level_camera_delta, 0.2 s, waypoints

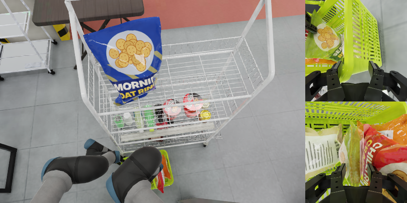R -38 1437 112, 45 89 8, 88 -45 16, 42. L -222 1489 201, 69 64 -33, -71 70 -11, 50. Camera 1651, 0 91 42, 100 -1 0

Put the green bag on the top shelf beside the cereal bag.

R499506498501499497501 L500500500500500500499
